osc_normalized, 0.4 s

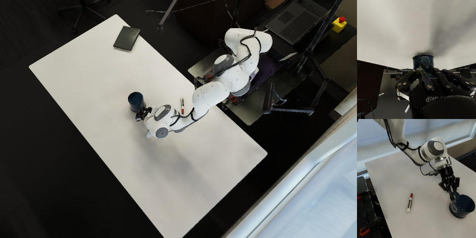R 624 -212 63, -17 -79 -58, 98 -21 -1, 26. Camera 1013 548 1587, -30 -33 -89, -74 67 0

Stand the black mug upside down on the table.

[0.000, -0.001, -0.067, 0.003, 0.004, 0.000, 1.00]
